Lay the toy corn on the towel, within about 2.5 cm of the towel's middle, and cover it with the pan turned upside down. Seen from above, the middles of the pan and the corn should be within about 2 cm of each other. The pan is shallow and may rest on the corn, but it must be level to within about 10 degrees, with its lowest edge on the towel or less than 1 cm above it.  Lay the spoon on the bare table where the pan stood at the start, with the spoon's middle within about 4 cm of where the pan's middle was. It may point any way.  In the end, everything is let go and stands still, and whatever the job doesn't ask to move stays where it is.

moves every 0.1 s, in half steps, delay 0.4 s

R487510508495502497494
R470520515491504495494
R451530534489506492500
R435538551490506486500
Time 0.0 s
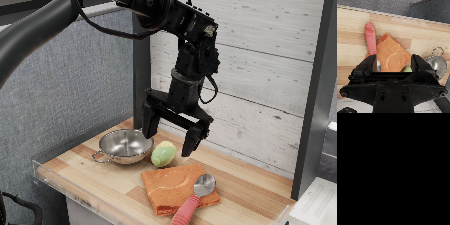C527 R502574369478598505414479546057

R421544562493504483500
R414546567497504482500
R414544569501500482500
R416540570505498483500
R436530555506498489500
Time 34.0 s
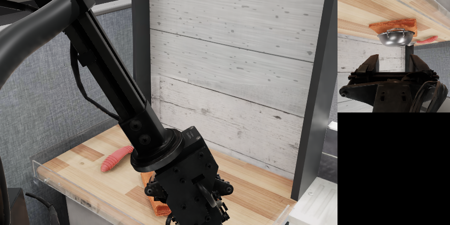C527 R506580354499549587400503497050

R498494500
hold
hold
hold
hold
R497486509500496500500
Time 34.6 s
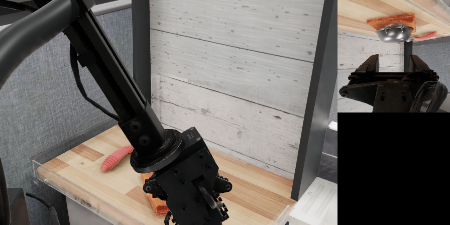C527 R505578354498546589400502496050

R496472513
R491446522498496498500
R492424526497494496500
R493406532499494492500
R491400534499494492500
R489402534501494492500
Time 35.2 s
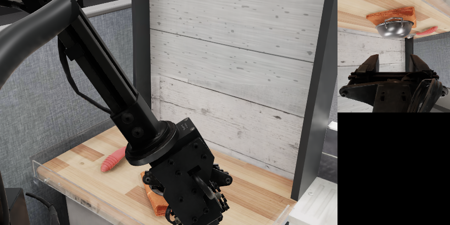C527 R505574355498545589400499498050

R489408530501496494500
R490432524501496496500
R491452518501496496500
R493478509
R495492505
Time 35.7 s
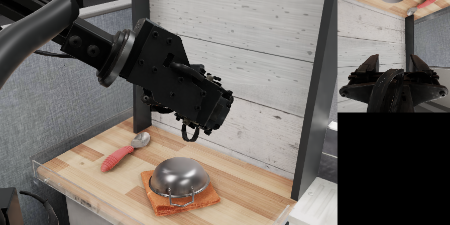C527 R505551362498546589400500498050

hold
R496498503
R498500502
hold
hold
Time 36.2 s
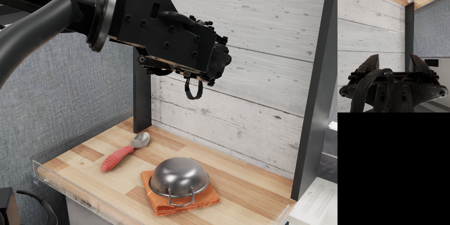C527 R504543365498545589400502497050

hold
hold
hold
hold
hold
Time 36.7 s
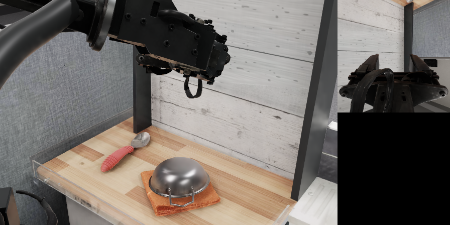C527 R504543365498545589400502497050

hold
hold
hold
hold
hold
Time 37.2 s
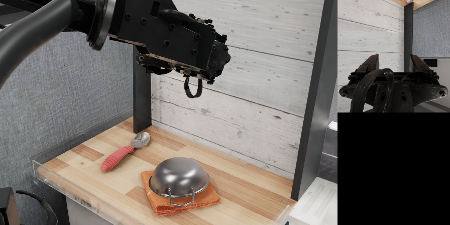C527 R504543365498545589400502496050

hold
hold
hold
hold
hold
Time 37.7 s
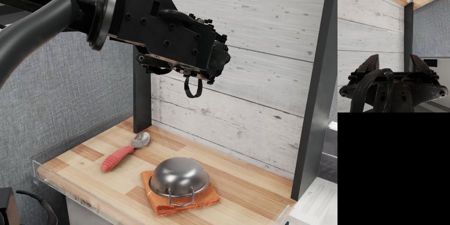C527 R504543365498545589400502496050

done
